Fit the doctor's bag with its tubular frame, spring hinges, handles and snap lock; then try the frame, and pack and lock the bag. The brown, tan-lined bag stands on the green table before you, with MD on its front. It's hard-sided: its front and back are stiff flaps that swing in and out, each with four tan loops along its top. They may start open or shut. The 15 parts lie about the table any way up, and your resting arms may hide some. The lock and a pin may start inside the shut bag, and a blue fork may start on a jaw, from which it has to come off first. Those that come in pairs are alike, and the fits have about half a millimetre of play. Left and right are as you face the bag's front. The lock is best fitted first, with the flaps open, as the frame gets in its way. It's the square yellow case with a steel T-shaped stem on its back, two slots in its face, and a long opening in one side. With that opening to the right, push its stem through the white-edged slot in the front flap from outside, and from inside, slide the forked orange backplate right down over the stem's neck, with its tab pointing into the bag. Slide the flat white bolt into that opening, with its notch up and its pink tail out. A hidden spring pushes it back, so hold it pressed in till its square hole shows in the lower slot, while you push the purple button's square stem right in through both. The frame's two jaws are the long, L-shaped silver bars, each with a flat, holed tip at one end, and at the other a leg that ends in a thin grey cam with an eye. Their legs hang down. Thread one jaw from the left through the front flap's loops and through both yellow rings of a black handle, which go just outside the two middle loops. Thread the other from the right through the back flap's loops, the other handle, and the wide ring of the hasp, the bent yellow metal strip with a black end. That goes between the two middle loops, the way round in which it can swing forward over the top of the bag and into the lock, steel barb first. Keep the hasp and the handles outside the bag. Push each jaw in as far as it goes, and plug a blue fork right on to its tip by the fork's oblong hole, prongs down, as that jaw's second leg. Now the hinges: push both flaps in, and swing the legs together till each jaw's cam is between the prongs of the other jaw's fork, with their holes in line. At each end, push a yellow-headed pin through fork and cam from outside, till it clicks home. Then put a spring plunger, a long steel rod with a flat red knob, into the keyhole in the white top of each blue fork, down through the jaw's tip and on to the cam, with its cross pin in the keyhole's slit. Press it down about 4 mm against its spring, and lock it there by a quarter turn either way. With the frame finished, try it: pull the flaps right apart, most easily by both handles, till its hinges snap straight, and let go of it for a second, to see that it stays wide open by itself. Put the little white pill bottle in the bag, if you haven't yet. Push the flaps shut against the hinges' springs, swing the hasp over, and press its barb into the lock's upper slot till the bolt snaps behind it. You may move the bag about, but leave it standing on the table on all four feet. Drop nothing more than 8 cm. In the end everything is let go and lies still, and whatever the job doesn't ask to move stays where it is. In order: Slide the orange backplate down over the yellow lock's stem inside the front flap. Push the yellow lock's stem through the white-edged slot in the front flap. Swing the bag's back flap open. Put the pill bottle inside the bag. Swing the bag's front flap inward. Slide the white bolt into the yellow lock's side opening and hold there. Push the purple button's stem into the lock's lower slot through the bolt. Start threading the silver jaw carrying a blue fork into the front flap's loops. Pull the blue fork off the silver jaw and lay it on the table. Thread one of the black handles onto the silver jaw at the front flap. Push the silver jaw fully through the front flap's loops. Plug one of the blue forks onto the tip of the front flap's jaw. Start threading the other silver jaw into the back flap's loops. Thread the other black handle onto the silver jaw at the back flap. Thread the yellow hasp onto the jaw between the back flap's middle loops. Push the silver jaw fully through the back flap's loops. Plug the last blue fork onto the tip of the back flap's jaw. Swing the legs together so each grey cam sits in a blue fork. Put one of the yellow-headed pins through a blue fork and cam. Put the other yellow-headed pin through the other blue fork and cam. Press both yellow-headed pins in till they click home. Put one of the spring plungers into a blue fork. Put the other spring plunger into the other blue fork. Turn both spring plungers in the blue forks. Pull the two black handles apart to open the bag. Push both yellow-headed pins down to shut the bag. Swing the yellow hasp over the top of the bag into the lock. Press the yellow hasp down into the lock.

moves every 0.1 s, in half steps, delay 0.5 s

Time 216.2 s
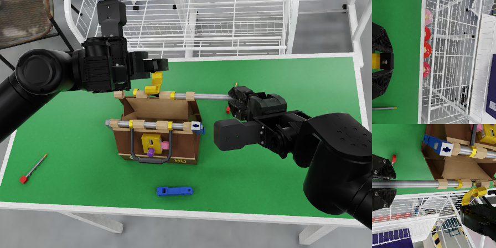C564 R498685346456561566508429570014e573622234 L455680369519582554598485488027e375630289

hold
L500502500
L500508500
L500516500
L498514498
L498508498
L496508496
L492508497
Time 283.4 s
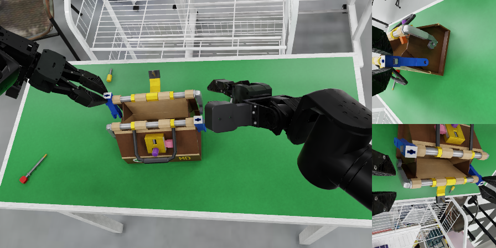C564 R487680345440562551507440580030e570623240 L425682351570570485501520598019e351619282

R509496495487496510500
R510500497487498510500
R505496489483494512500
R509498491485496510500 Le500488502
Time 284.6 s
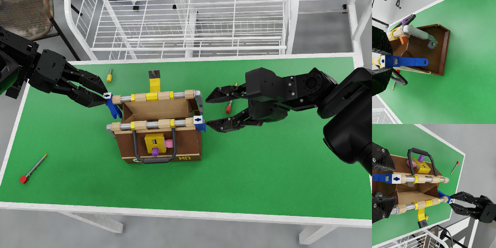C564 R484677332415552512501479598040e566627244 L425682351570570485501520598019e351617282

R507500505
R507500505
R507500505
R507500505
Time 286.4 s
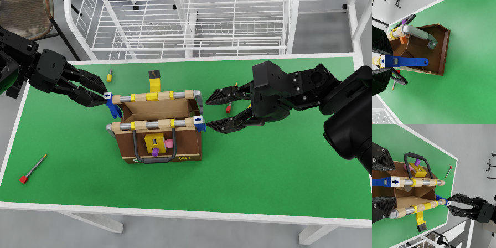C564 R484678332413549509501484599040e564629246 L425682351570570485501520598019e351617282

R492516497
R492516497498498502500
R492516497
R494514497
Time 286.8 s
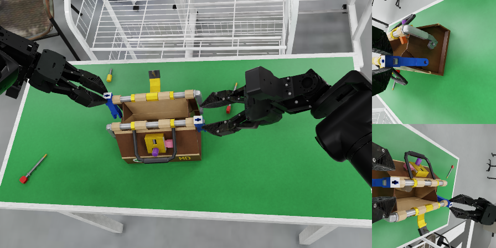C564 R481682332413549509501484599040e563631247 L425682351570570485501520598019e351617282

R496508496
R498504498
R498504496500500500460
R500504496500500500460
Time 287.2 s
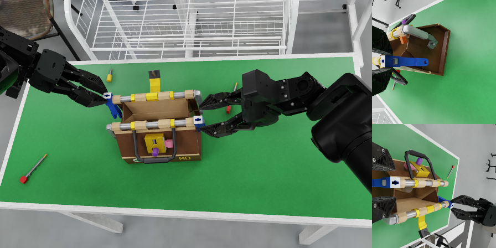C564 R480684333413548508501484599040e562632248 L425682351570570485501520598019e351617282

R500504496498500500468
R500504498498500498482
R500504498498500498482
R500504496500500500482
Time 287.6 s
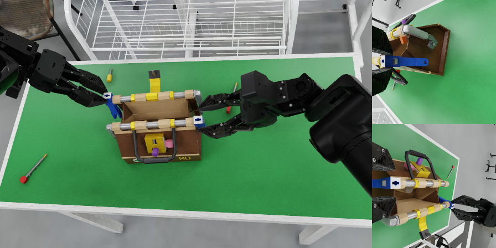C564 R479685333413548508501484599033e561633248 L425682351570570485501520598019e351617282

R500504496
R502504496
R502504496
R502504496
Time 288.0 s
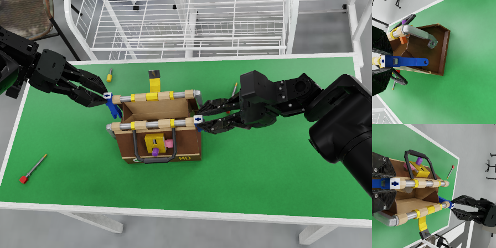C564 R479685333413548508501485599019e561633248 L425682351570570485501520598019e351617282

R500504498
R500504498
R500504498
R500504498
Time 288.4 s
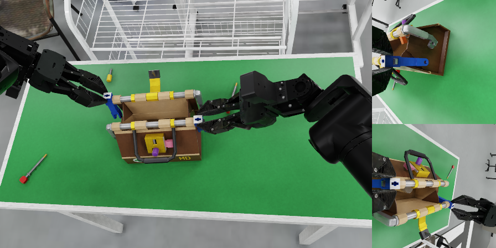C564 R479685332413548508501484599019e561633248 L425682351570570485501520598019e351617282

R500504498
R500504498
R500504498
R500504498
R500504498
R500504498
hold
R502502498504500498490 L499502492500500502490
R502500498507502495490 L498502486500500504490
R504500498507502495490 L498504484499500506490
R504500498 L500504482
L500504482
L498506480
L498506482
L499506488
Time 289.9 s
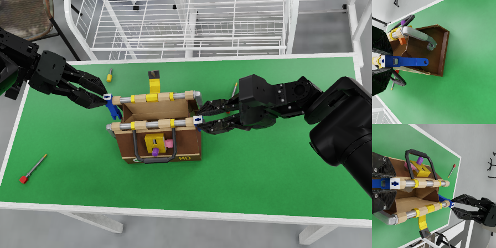C564 R479685332414549511501481598019e562633247 L425682349568572486500520598019e350616281

L499504494
L500504496
L500504496
L500504496
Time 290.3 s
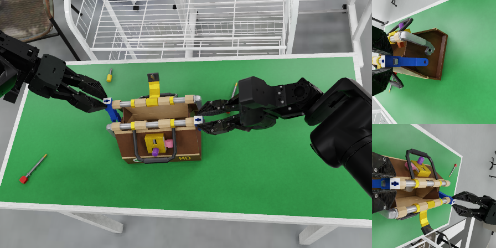C564 R479685332414549511502480598019e563632246 L424683347568572486500519598019e348616280

L500502496
L500502496
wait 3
L500502496500500496490
R500498500500498500490 L499504494499500494490
L499504492
L499504492
L499504492
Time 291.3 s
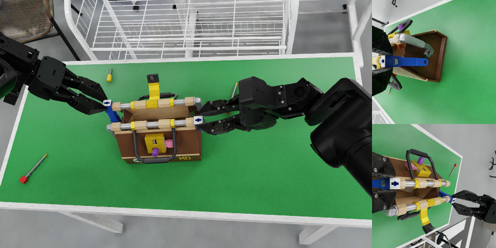C564 R479685332414549511501480598019e563632246 L425683346568572485500520598019e347616279

L499504490
L499506490
L498506486
L498508484
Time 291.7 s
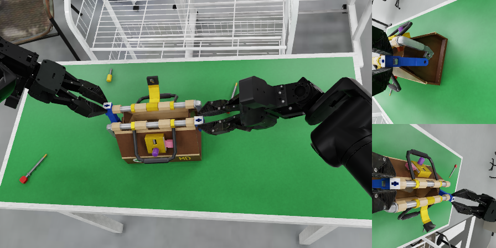C564 R480685332414550511501480598019e562632247 L425684344570570485501520598019e346617278

L498510482
L500510484
L500512482
L500512484496502498490
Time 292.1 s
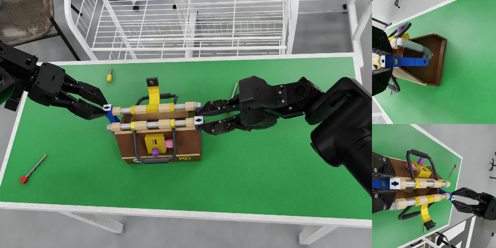C564 R479685332414550510501480598019e562632247 L424684343570570486500519598019e345617277

R500498504504500500490 L499506492496500498490
R500498504
hold
hold
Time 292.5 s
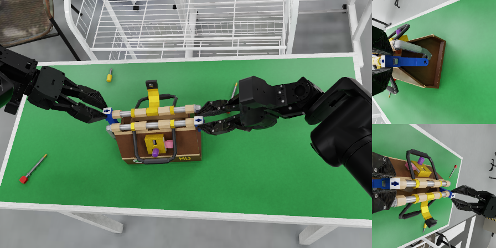C564 R479685332414550510500480598019e562632247 L424685340570570485501520598019e343617276

hold
hold
hold
R500498502500500500514 L500500500500500500514
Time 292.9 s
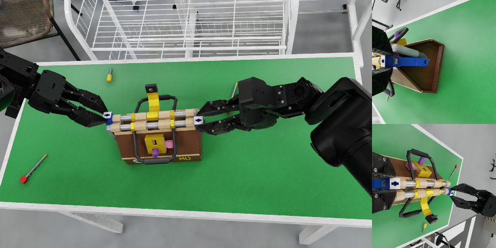C564 R479685332414550511500479598019e562632247 L424686339570569484501522598019e343618276

R498498500500500500510 L500500500500500500510
R498498500500500500509 L500500500500500500509
hold
hold
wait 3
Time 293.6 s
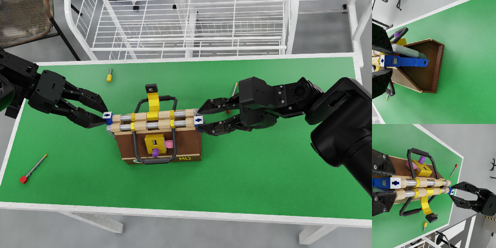C564 R479685332414550511500479598027e563632247 L424686339570569484501522598027e343617276

hold
R528474495500498498500 L479468510500498500500
R555448490502498496500 L458436521500496500500
R553466508508494483508 L462456541506478501507
R530502515513486472508 L479494549508464501507
R516520518512484468506 L488520536506464501506
R520526520512484468500 L488524536506462503500
R518526520512484468500 L490526535506462503500
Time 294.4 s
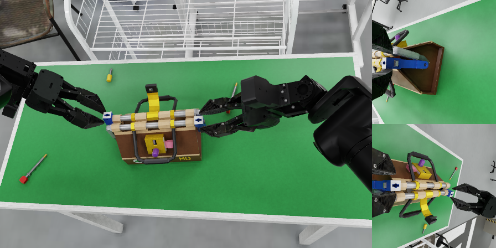C564 R485680331415551510499479598028e563630246 L420681340570569483500523597028e342617275

R518526520512484468500 L492526535506464501500
R518524518512482468500 L490526535506464501500
R518526518510482469500 L488526536506462503500
R518526520510484469500 L488526536506462503500
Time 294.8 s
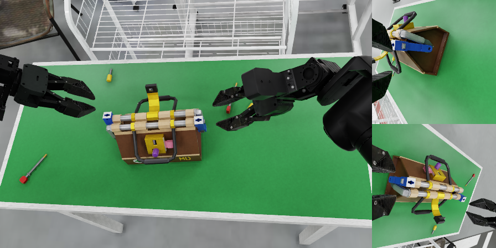C564 R490683335427568507483472594034e563626249 L417683349570571507473517595035e338615271

R518526520512484468500 L488526536506462501500
R518526518512482468500 L488526536506462501500
R518526516512482466500e480502520 L490526537506464501500
R518526516512482466500e480504518 L492524537506464501500
